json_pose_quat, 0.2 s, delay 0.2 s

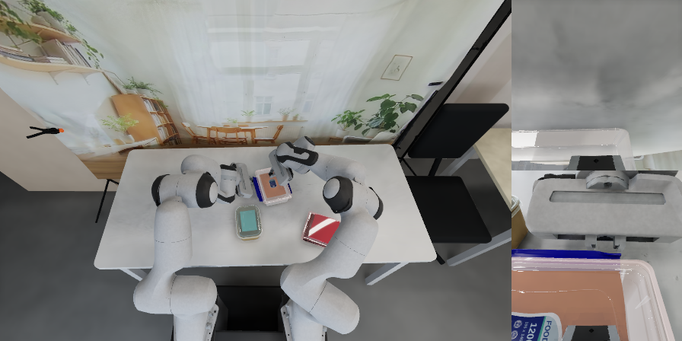R 627 -97 86, -17 62 -77, 96 27 0, 0. L 615 -5 36, 20 -83 -52, 97 23 1, 0. Camera -148 -40 1255, 57 2 -82, 2 -100 -1
{"right": {"position": [0.627, -0.097, 0.086], "rotation": [0.271, -0.566, -0.751, -0.207], "gripper": 0.000}, "left": {"position": [0.615, -0.005, 0.036], "rotation": [0.387, 0.545, 0.681, -0.300], "gripper": 0.000}}

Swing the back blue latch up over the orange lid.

{"right": {"position": [0.623, -0.095, 0.077], "rotation": [0.275, -0.563, -0.752, -0.205]}, "left": {"position": [0.624, 0.002, 0.046], "rotation": [0.372, 0.540, 0.698, -0.286]}}
